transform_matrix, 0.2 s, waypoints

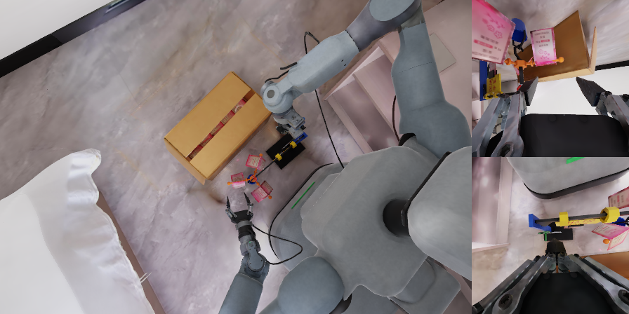R 266 -153 296, -37 -9 -92, 14 98 -15, 0. L 265 201 257, 72 -48 -50, 60 79 11, 73. Camera 289 177 1285, 9 -10 -99, -75 -66 0
right matrix: -0.918 0.138 -0.370 0.266 0.184 0.979 -0.090 -0.153 0.350 -0.151 -0.924 0.296; gripper: 0.000
left matrix: -0.344 0.600 0.722 0.265 0.376 0.793 -0.480 0.201 -0.860 0.106 -0.498 0.257; gripper: 0.073

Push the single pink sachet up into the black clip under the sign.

right matrix: -0.952 0.128 -0.278 0.242 0.172 0.975 -0.139 -0.164 0.253 -0.180 -0.951 0.321
left matrix: -0.344 0.600 0.722 0.265 0.376 0.793 -0.480 0.201 -0.861 0.106 -0.498 0.257; gripper: 0.074
